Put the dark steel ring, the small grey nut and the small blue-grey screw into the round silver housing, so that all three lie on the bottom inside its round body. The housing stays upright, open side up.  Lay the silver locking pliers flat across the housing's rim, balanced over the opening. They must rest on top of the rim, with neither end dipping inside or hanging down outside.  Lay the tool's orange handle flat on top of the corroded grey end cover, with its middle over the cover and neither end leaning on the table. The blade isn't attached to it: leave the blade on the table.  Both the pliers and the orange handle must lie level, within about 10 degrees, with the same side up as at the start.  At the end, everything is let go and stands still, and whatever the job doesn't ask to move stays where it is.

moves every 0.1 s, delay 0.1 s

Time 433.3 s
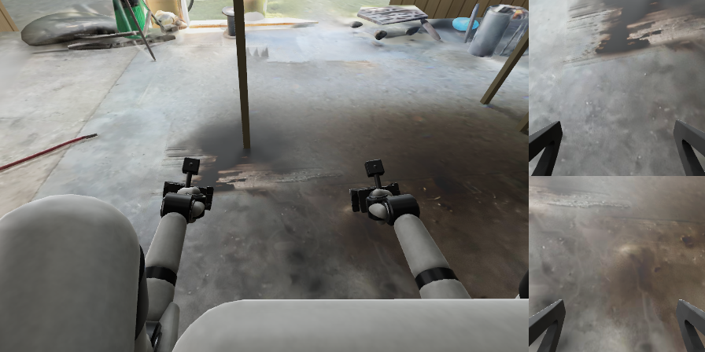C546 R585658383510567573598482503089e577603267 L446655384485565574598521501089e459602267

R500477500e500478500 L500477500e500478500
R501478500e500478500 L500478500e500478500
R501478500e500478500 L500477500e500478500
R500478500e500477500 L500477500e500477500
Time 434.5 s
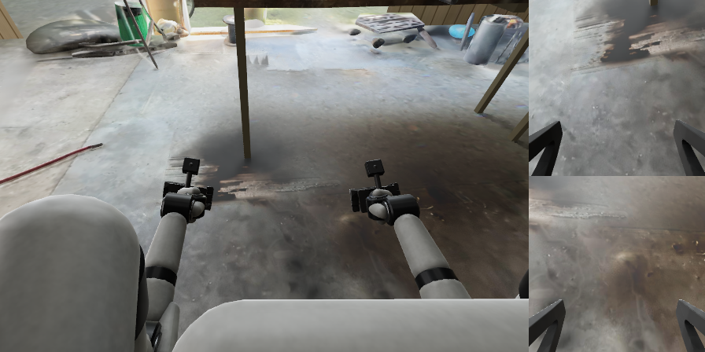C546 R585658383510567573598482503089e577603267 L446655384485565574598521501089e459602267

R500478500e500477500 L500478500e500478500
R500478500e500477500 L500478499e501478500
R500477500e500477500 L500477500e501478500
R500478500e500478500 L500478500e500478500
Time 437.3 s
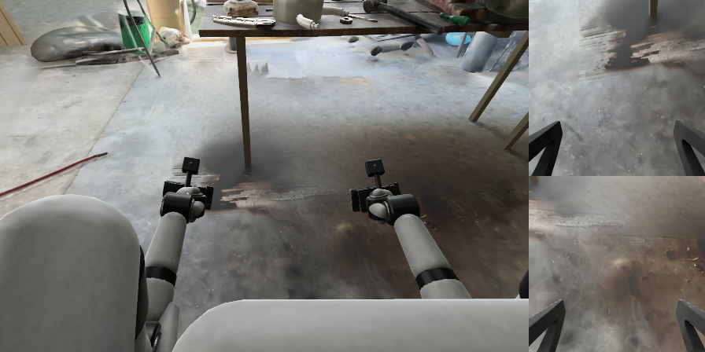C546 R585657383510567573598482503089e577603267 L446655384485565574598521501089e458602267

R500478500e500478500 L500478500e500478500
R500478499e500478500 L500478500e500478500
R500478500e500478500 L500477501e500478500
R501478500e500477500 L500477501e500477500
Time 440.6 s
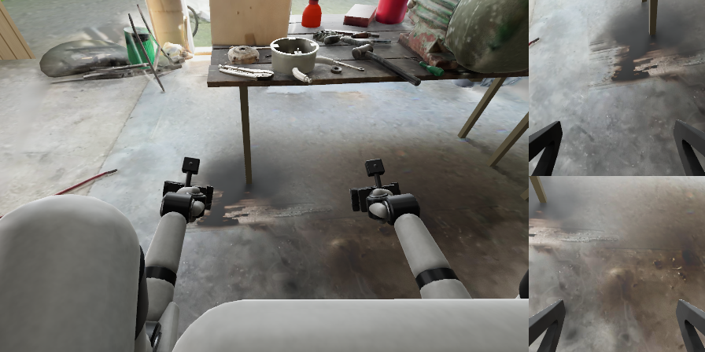C546 R586656382510569572598481504089e580601266 L447654383486567573598521499089e456601266

R493458487491485497500 L506458482491513503500
R491449483488482496500 L508452476488517503500
R494441484489481495500 L508447475487518504500
R494440484489481495500 L507447474487518504500
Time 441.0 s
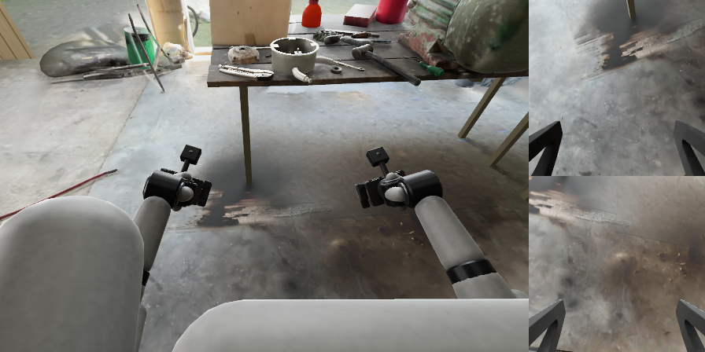C546 R583638376498579562594480529089e593594266 L450637373498578562594522474089e442595263

R493443481487481494500 L508443477488518504500
R493443482488481494500 L507444476488518505500
R494441483489481495500 L507444476488518505500
R496441482488481494500 L506444476488518505500
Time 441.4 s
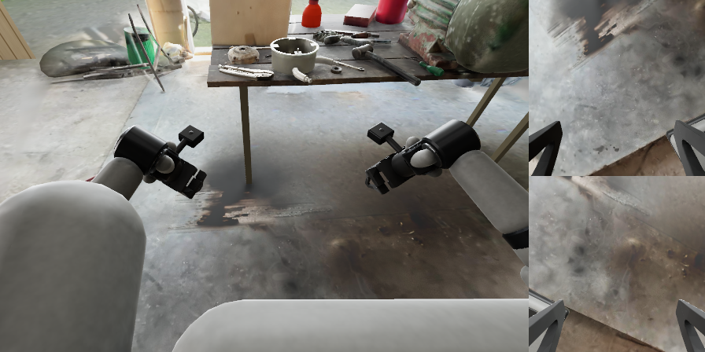C546 R579617367489589544581482556089e609573272 L455616363510588546583518447089e426575267

R496441481488481494500 L505443476487518505500
R496438483488482494500 L505442475487517505500e475409509
R497437484489482494500e508406507 L504440476488517505500
R498436485490482495500e499410500 L502438479490517505500
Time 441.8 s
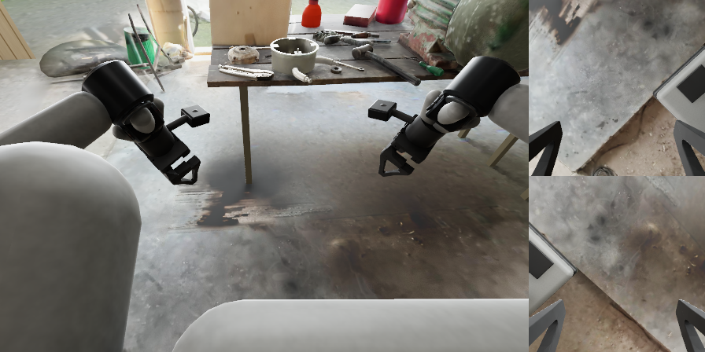C546 R574597358485597521560492580089e617544277 L459596350515596522565507424089e416546270

R501440488492486495500 L499444483492514505500
R499446491494488495500 L500450487493512504500e508439491
R497464493495490497500 L501464491495509503500e508457492
R498476494496493498500 L499470496498506502500
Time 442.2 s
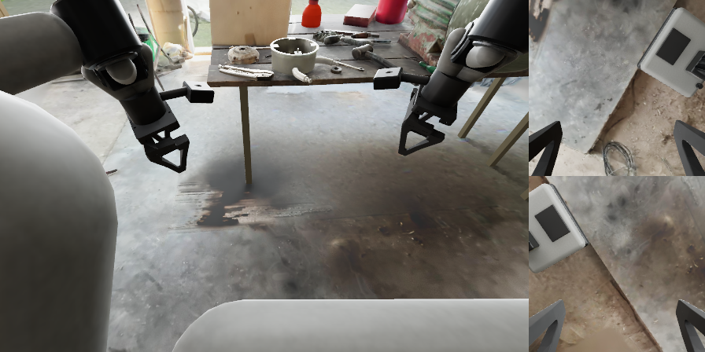C546 R573577353488599507544499590089e616521276 L461579343513599507549499413089e416522268

R500488497497497499500 L499483500
R499495498 L498495500
R500498500 L498499501
R498500499 L498499501
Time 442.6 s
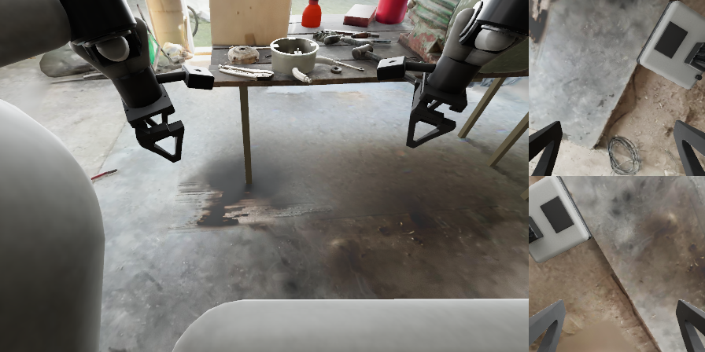C546 R574575352489599505543500590089e615518275 L461575343513599507547500412089e417517267

R498499499
R499499498
R500499499
hold
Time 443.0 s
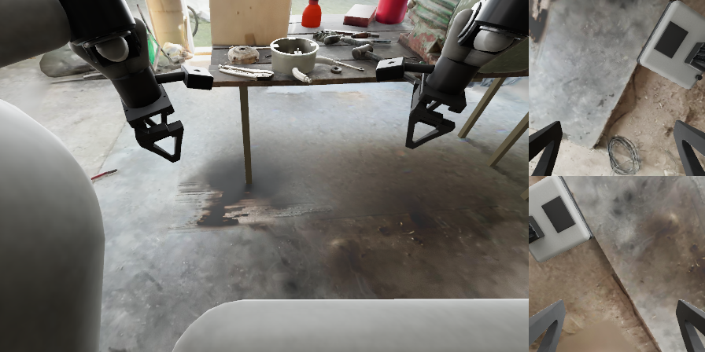C546 R574575352489599504542501591089e615518276 L460575343513599506547499412089e417517268

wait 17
B505500500
B510499500
B515499500
B518499500
B519498500
B519498500
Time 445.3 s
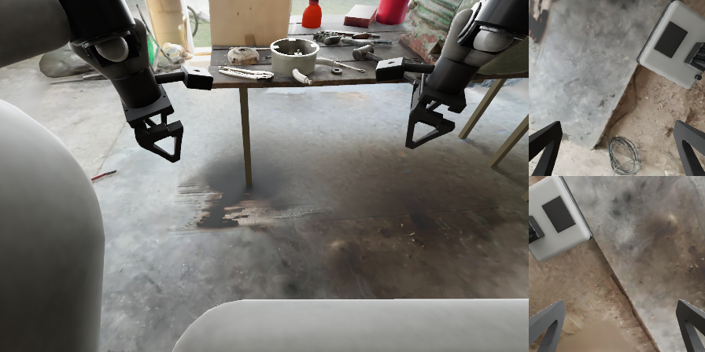C546 R574575352489599504542501591089e615518275 L460575343513599506547499412089e417517267

B519498500
B519498500
B519498500
B519497500
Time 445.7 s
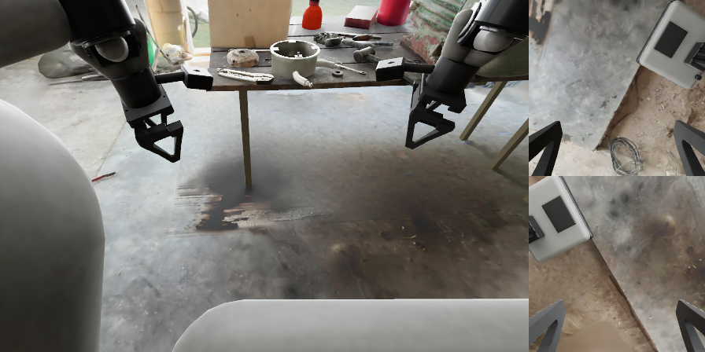C546 R574575352489599504542501591089e615518275 L460575343513599506547499412089e417517267

B519497500
B519497500
B519498500
B518498500
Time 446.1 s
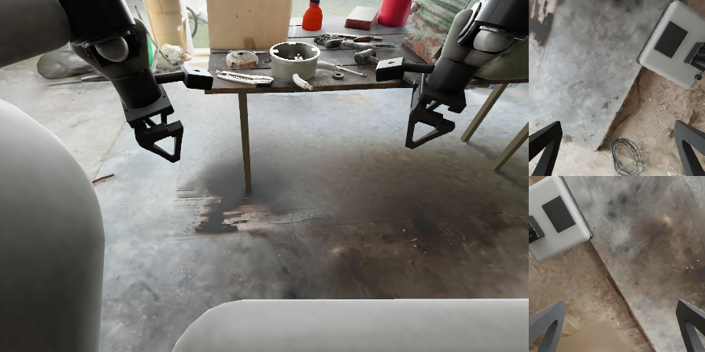C546 R574575352489599504542501591089e615518275 L460575343513599506547499412089e417517267

B518498500
B518497500
B519497500
B519497500
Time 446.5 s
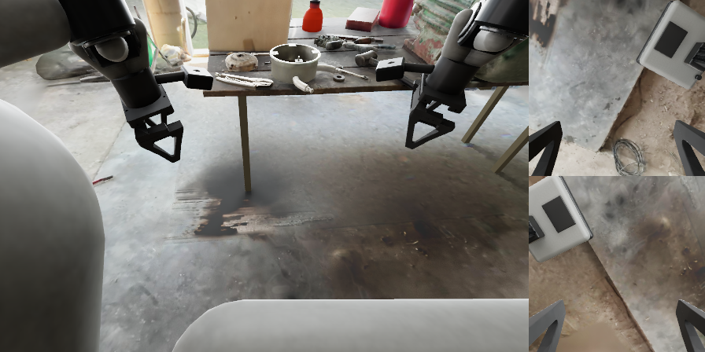C546 R574575352489599504542501591089e614518275 L460575343513599506547499412089e417517267

B519498500
B519498500
B519498500
B519498500
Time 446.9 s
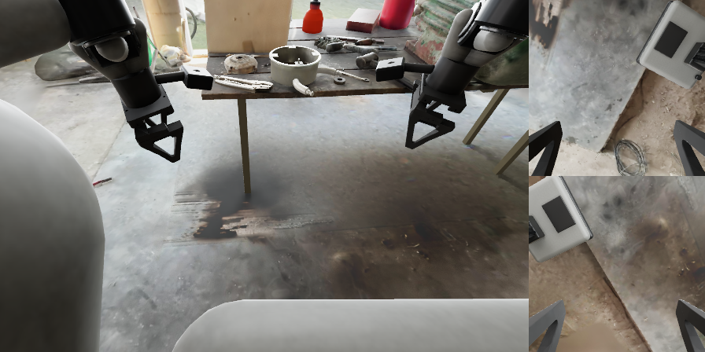C546 R574575352489599504542501591089e615518275 L460575343513599506547499412089e417517267

B519497500
B519497500
B519497500
B519498500
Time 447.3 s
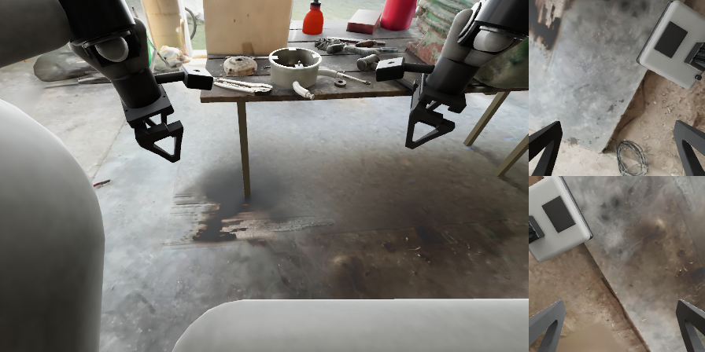C546 R574575352489599504542501591089e614518275 L460575343513599506547499412089e417517267

B519498500
B519498500
B519497500
R499498500 B519497500
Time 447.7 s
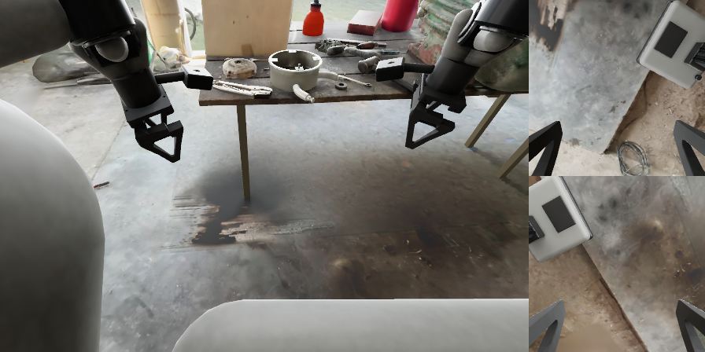C546 R574575352489599504542501591089e615518275 L460575343513599506547499412089e417517267

B519497500
B519498500
R501498500 B519498500
R500498500 B519498500
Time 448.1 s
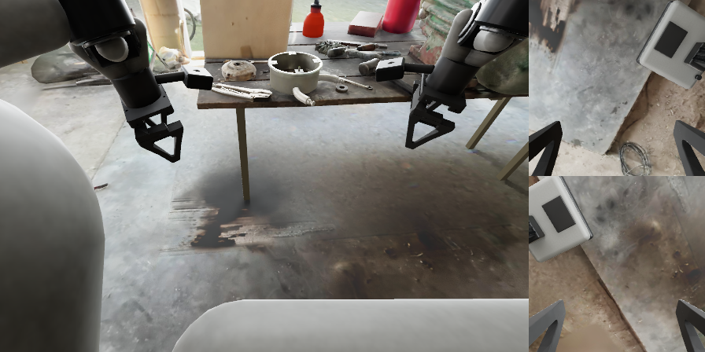C546 R574575352489599504542501591089e615518275 L460575343513599506547499412089e417517267

B519498500
B519497500
B518497500
B518497500
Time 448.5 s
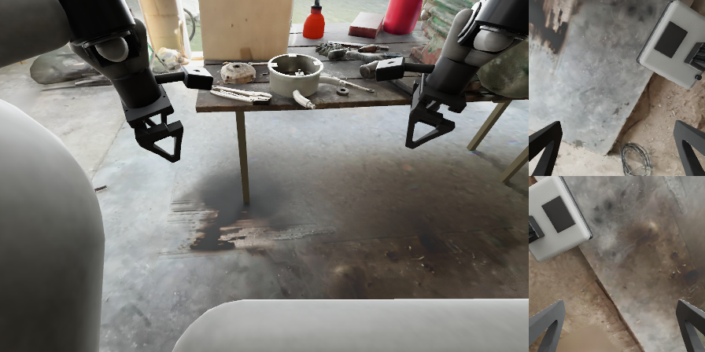C546 R574575352489599504542501591089e614518275 L460575343513599506547499412089e417517267

B518498500
B519498500
B519498500
B519497500
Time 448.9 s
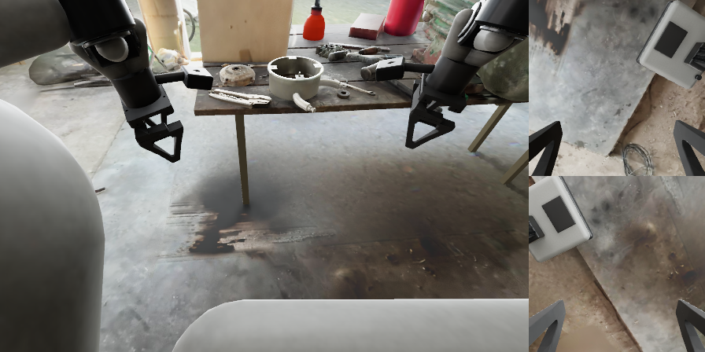C546 R574575352489599504542501591089e615518275 L460575343513599506547499412089e417517267

B519497500
B519497500
B519498500
B519498500
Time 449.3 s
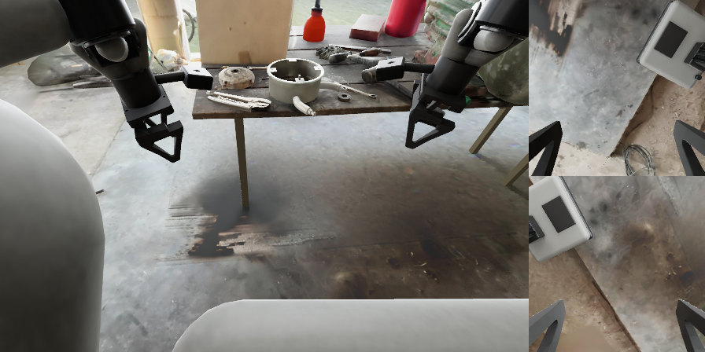C546 R574575352489599504542501591089e615518275 L460575343513599506547499412089e417517267

B519498500
B519498500
B519497500
B519497500
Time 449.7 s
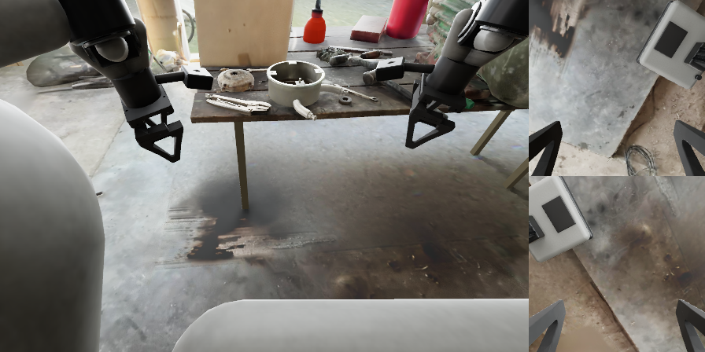C546 R574575352489599504542501591089e615518275 L460575343513599506547499412089e417517267

B519497500
B519498500
B519498500
B519498500
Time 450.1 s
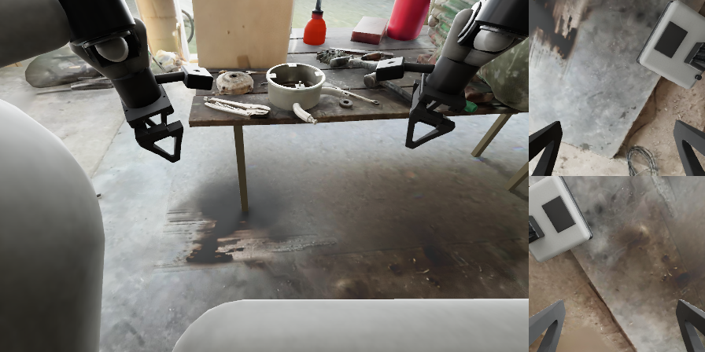C546 R574575352489599504542501591089e615518275 L460575343513599506547499412089e417517267

B519498500
B519497500
B519497500
B519497500
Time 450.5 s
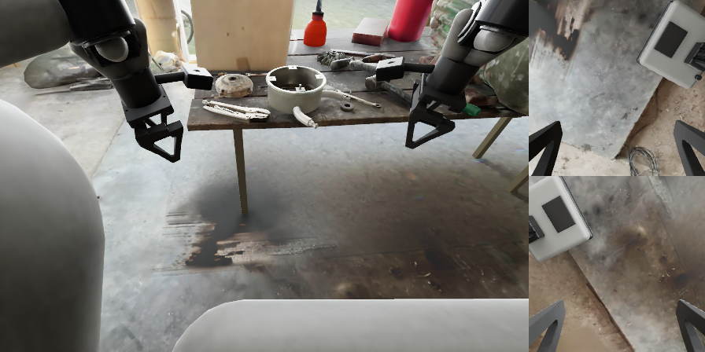C546 R574575352489599504542501591089e614518275 L460575343513599506547499412089e417517267

B518498500
B518498500
B518498500
B519497500
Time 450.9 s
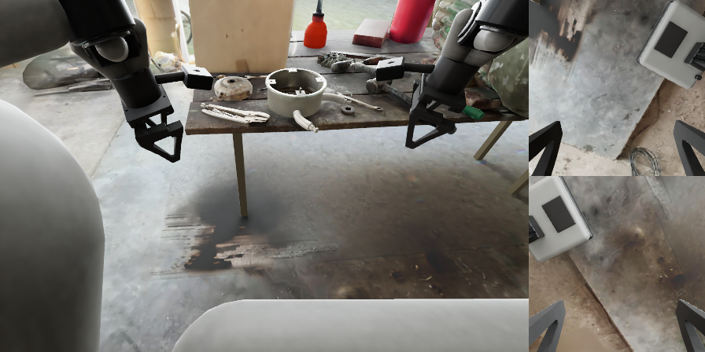C546 R574575352489599504542501591089e615518275 L460575343513599506547499412089e417517267

B519497500
B519497500
B519498500
B519498500
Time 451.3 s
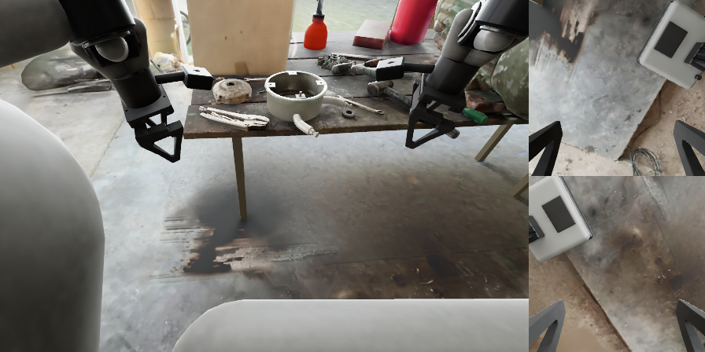C546 R574575352489599504542501591089e615518275 L460575343513599506547499412089e417517267

B519498500
B519498500
B519497500
B519497500
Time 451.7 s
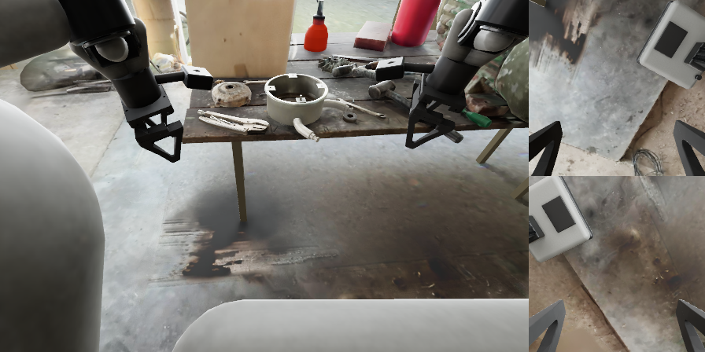C546 R574575352489599504542501591089e615518275 L460575343513599506547499412089e417517267

B519497500
B519498500
B519498500
B519498500
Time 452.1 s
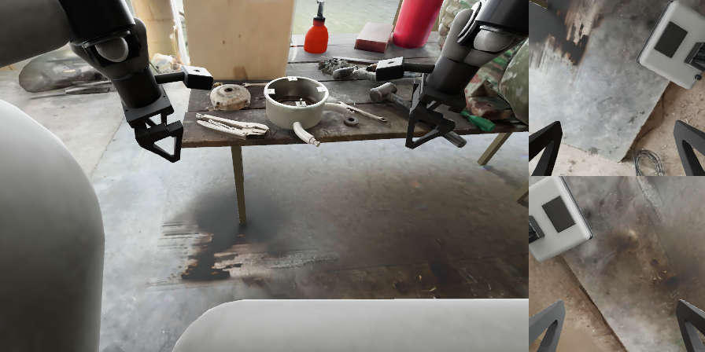C546 R574575352489599504542501591089e615518275 L460575343513599506547499412089e417517267

B519497500
B519497500
B519497500
B518498500
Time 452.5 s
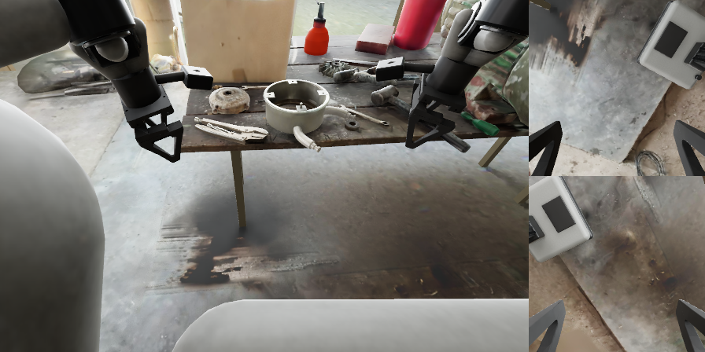C546 R574575352489599504542501591089e614518275 L460575343513599506547499412089e417517267

B518498500
B518498500
B519498500
B519497500
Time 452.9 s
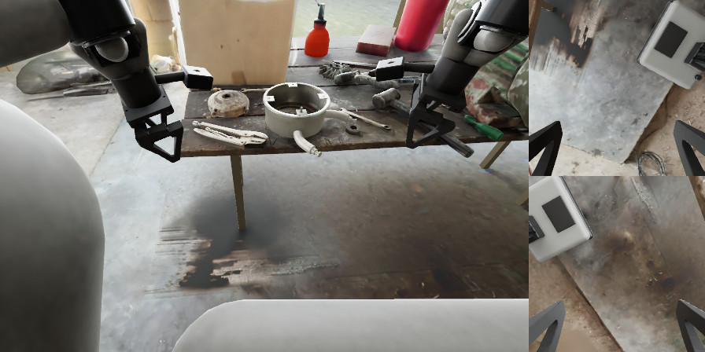C546 R574575352489599504542501591089e615518275 L460575343513599506547499412089e417517267

B519497500
B519497500
B519498500
B519498500
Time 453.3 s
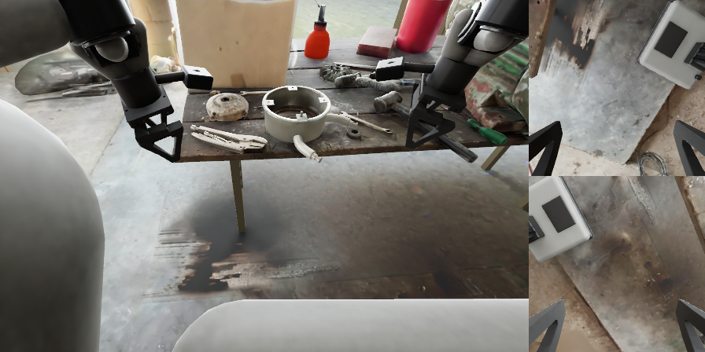C546 R574575352489599504542501591089e615518275 L460575343513599506547499412089e417517267

B519498500
B519497500
B519497500
B519497500
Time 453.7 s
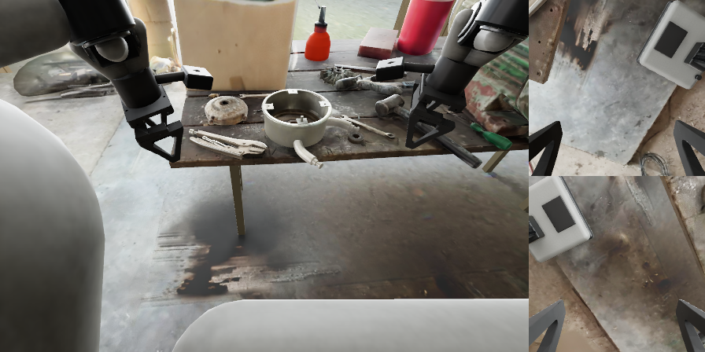C546 R574575352489599504542501591089e614518275 L460575343513599506547499412089e417517267

B519498500
B519498500
B519498500
B519498500
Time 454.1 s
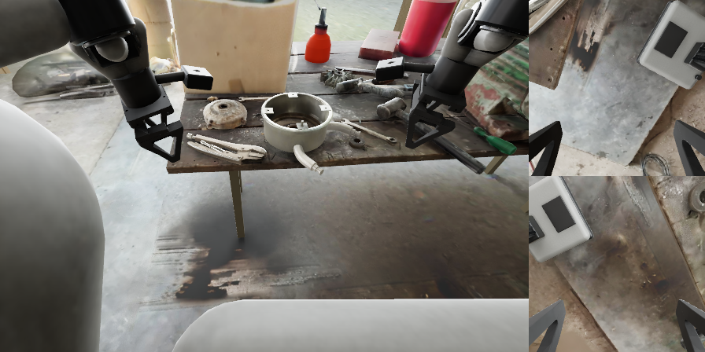C546 R574575352489599504542501591089e615518275 L460575343513599506547499412089e417517267

B519497500
B519497500
B519497500
B519498500
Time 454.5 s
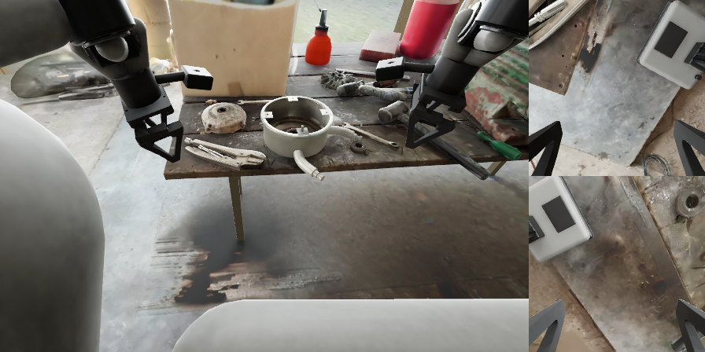C546 R574575352489599504542501591089e614518275 L460575343513599506547499412089e417517267

B518498500
B518498500
B518498500
B519497500
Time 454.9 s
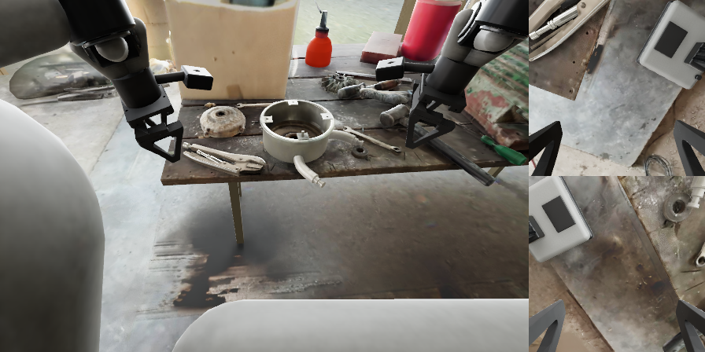C546 R574575352489599504542501591089e615518275 L460575343513599506547499412089e417517267

B519497500
B519497500
B519498500
B519498500
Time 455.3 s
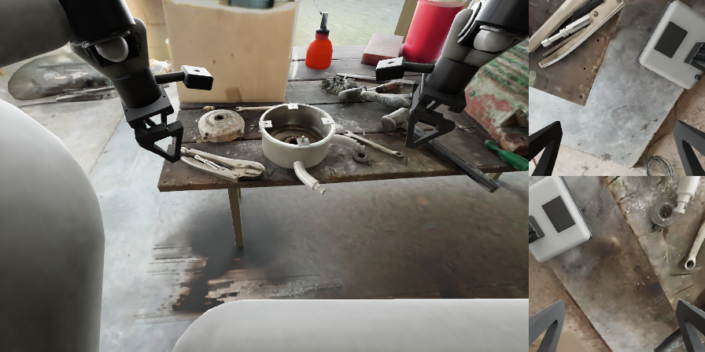C546 R574575352489599504542501591089e615518275 L460575343513599506547499412089e417517267

B519498500
B519497500
B519497500
B519497500
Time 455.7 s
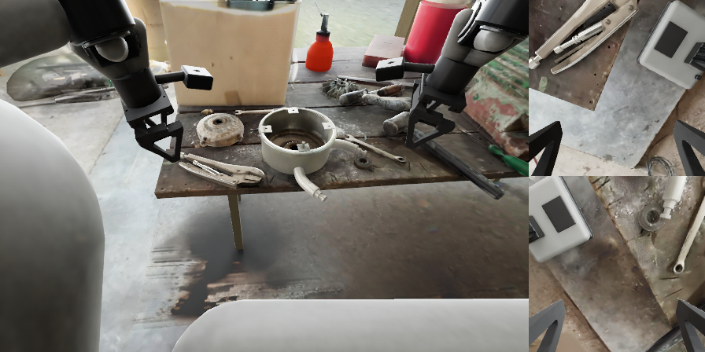C546 R574575352489599504542501591089e614518275 L460575343513599506547499412089e417517267

B519498500
B519498500
B519498500
B519498500
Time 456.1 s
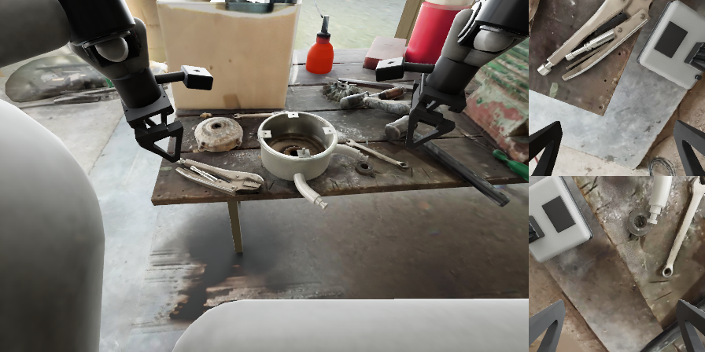C546 R574575352489599504542501591089e615518275 L460575343513599506547499412089e417517267

B519497500
B518497500
B518497500
B518498500
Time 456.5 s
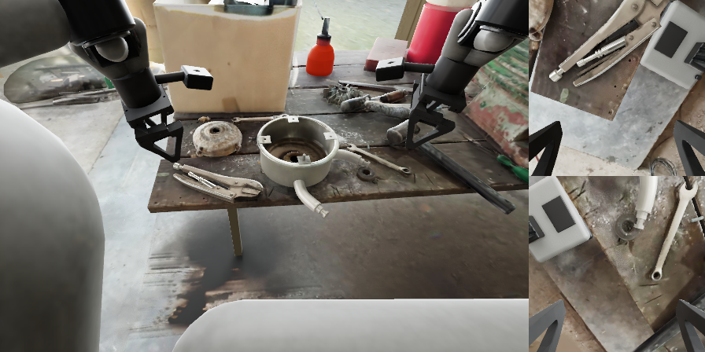C546 R574575352489599504542501591089e614518275 L460575343513599506547499412089e417517267

B519498500
B519498500
B519497500
B519497500
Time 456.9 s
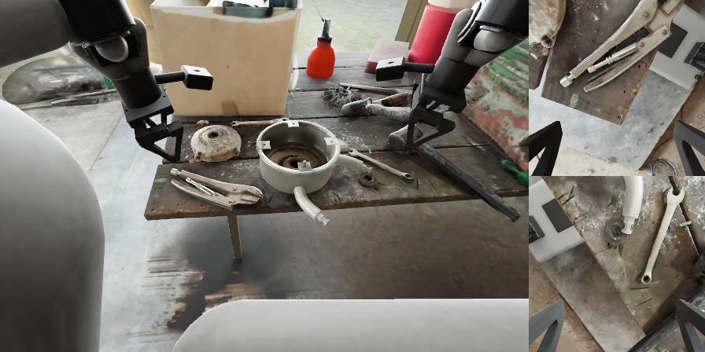C546 R574575352489599504542501591089e615518275 L460575343513599506547499412089e417517267

B519497500
B519498500
B519498500
B519498500
